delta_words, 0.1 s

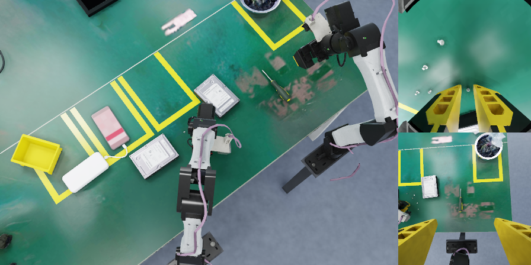R 345 1113 623, -29 89 36, 81 3 59, 94. L 9 1401 382, -4 100 -1, 3 -1 -100, 21. Camera 1413, 0 95 30, 100 0 0

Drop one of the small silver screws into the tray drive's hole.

L right 6 up 14 away 2 tipaway 2 cw 1 close 1
